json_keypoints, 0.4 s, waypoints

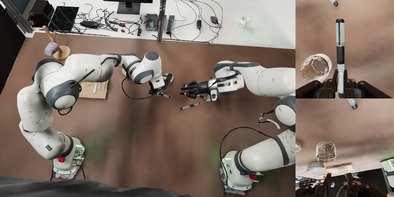R 400 -170 163, 1 85 -52, -98 11 15, 33. L 389 6 145, -5 -11 -99, -94 35 1, 12. Camera -146 23 1168, 43 3 -90, 8 -100 1
{"right": {"points": [398.0, -272.5, 225.4, 425.8, -172.9, 159.0, 373.7, -167.2, 166.8]}, "left": {"points": [395.3, 20.0, 264.6, 374.4, 12.1, 145.6, 404.4, 0.8, 145.4]}}

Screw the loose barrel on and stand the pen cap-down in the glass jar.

{"right": {"points": [445.9, -328.5, 199.3, 476.2, -237.6, 122.4, 424.4, -231.2, 127.5]}, "left": {"points": [408.8, -16.7, 275.6, 416.0, 8.4, 158.0, 431.3, -4.4, 157.9]}}
